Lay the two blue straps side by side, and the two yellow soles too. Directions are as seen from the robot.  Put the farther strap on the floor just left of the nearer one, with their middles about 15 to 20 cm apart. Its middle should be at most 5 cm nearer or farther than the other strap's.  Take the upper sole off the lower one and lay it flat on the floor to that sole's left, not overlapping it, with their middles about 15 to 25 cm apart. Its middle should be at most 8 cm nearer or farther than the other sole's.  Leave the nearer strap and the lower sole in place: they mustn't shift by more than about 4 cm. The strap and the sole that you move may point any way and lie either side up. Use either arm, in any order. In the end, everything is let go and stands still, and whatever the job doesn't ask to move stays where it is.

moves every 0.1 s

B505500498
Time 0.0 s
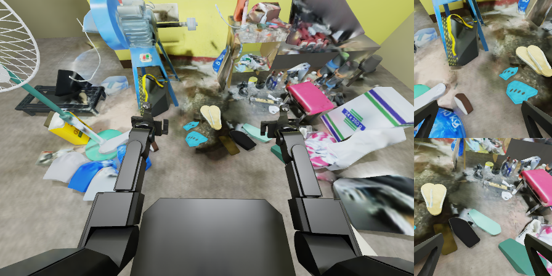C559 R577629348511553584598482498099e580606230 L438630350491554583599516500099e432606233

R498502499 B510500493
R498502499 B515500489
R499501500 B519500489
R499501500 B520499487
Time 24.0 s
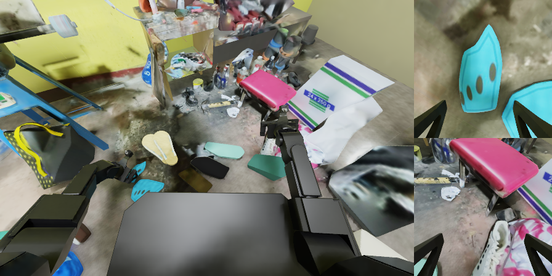C559 R576629349511553584598482498099e579605231 L397683303508598518592500461079e400590235

L497514501
L498512500
L500510501
L500510501
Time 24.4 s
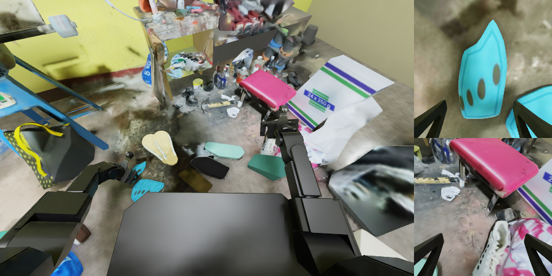C559 R576629349511553584598482498099e579605231 L396687303507598518592500461079e401590237

L500507501
L500507501
L500508502
L500508502
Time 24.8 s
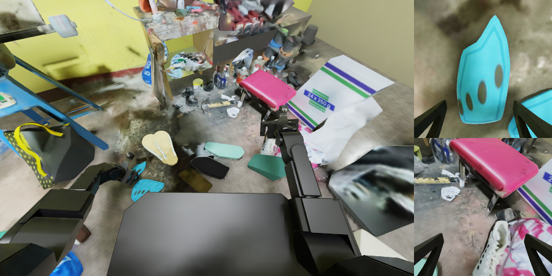C559 R576629349511553584598482498099e579605231 L396689303507598517592500461079e401590239

L501508502
L500508502
L500508501
L499505501
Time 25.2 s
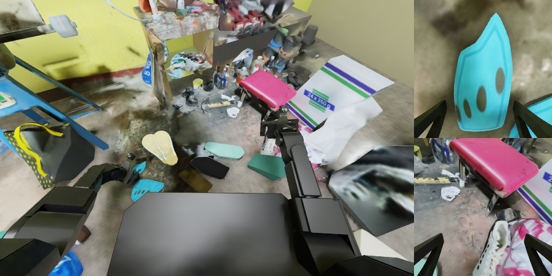C559 R576629349511553584598482498099e579605231 L396691303507598517592500461079e402590242

L500503501
L500501502
L500501503
L500501503
L500501503
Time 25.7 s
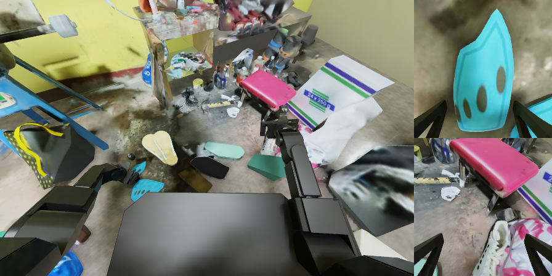C559 R576629349511553584598482498099e579605231 L396692303507598517592500461079e402590243

L500500503
hold
hold
hold
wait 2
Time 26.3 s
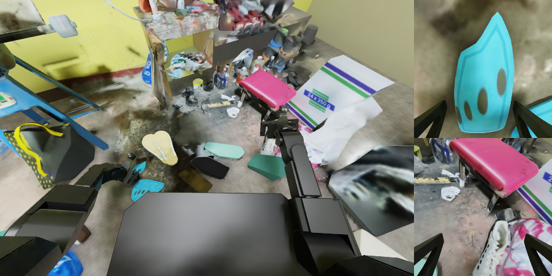C559 R576629349511553584598482498099e579605231 L396692303507598517592500461079e402590243

L500500500500500500461
L500500500500500500461
L500500500500500500474
L501501500500500500482
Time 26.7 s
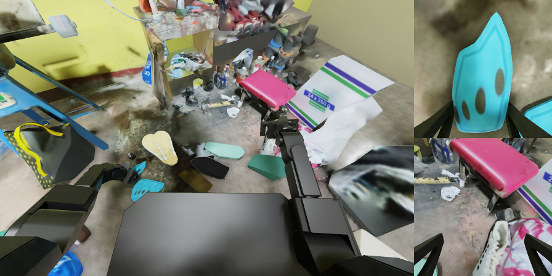C559 R576629349511553584598482498099e579605231 L396692303507598517592500461059e402590243

L500500500500500500482
L500500500500500500482
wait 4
L498497500
L496492501
L494484503
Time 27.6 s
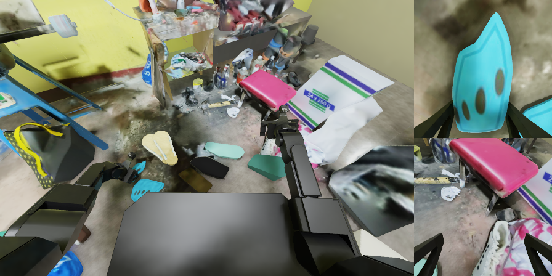C559 R576629349511553584598482498099e579605231 L397690304507598516592500461059e402590242

L493479503
L489474499
L485467499
L485470496
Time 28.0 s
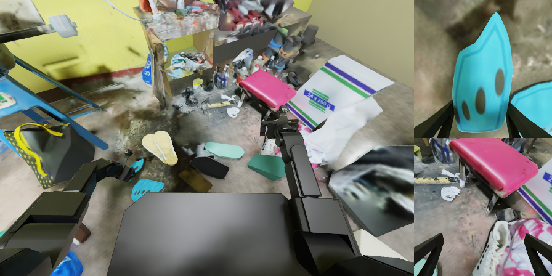C559 R576629349511553584598482498099e579605231 L396682304507599515592499461059e400589235

L486475492502501502490
L490486492
L492493497
L494496501
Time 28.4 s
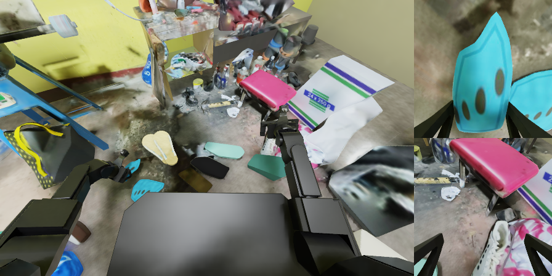C559 R576629349511553584598482498099e579605231 L394678301507599516592500461059e398589230

L494496501
L494496501
L494496501
L494497500
L495498500
hold
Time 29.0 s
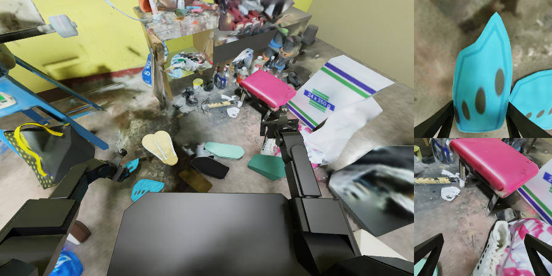C559 R576629349511553584598482498099e579605231 L393677302506598517592501461059e397588230

hold
hold
L497501491
L493502483
L487504470
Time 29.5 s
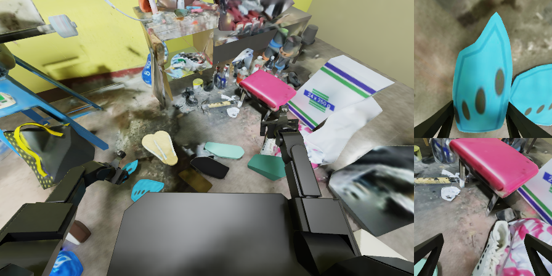C559 R576629349511553584598482498099e579605231 L391677298506598517592501461059e396587227

L484504465
L486502472
L487502473
L487501473
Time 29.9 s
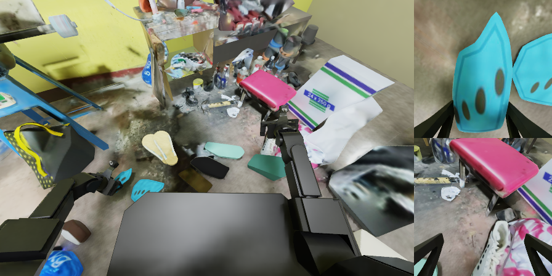C559 R576629349511553584598482498099e579605231 L387678288506598517592501461059e393585220

L485503465
L483504462
L485503465
L485502467
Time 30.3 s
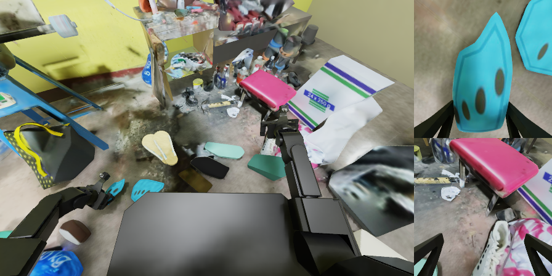C559 R576629349511553584598482498099e579605231 L380679273507598517592501461059e390580211

L485508468
L486512471
L489513476
L492517480497500501490
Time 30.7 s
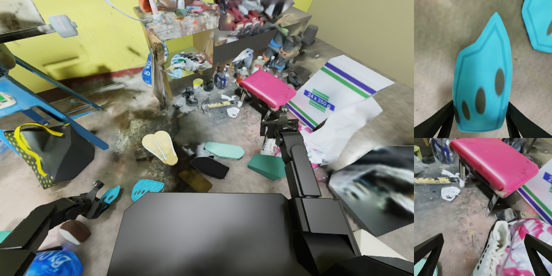C559 R576629349511553584598482498099e579605231 L377681267507598519592501461059e389578208

L495520486
L497520489
L500516498
L501514500
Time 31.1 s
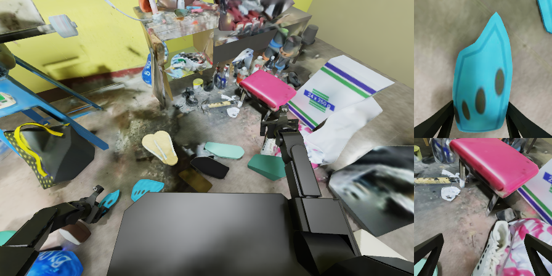C559 R576629349511553584598482498099e579605231 L374686263506598518592501460059e389579211

L503514498
L505514497
L507515498
L506515499
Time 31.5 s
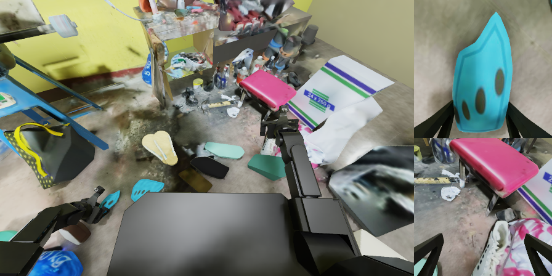C559 R576629349511553584598482498099e579605231 L374689262506598517592501461059e389580214

L506513500
L506509499
L506507498
L507507499
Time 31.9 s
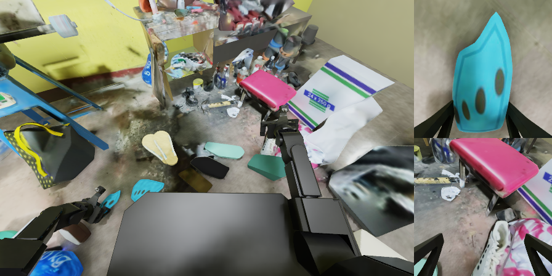C559 R576629349511553584598482498099e579605231 L373690262506598517592501461059e390581215

L507507499
L507506499
L506505500
L502502500
